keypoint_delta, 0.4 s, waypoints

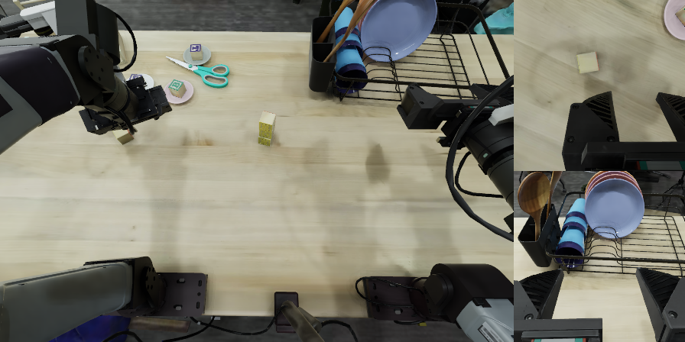R 304 305 284, 0 25 97, 100 0 0, 93. L -246 428 314, -19 89 41, 91 1 41, 60. Camera 526, 0 91 41, 100 0 0

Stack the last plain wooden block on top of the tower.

R500500500505500500496499500 L442532506480497509488499478
